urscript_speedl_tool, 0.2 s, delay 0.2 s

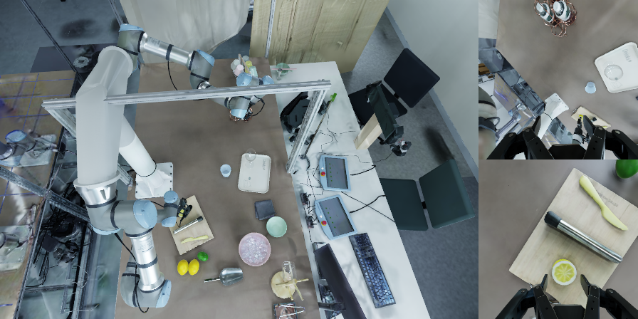R -382 1710 482, 0 100 0, -49 0 -87, 71. L -28 1260 950, -59 80 -5, 67 46 -59, 88. Camera 1770, 0 89 46, 100 0 0

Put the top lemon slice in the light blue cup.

speedl(in_tool([0.002, 0.002, 0.017, 0.00, 0.00, 0.00]), a=5) # right
rq_move(47) # right
speedl(in_tool([0.000, 0.000, 0.000, 0.00, 0.00, 0.00]), a=5) # left
rq_move(1) # left
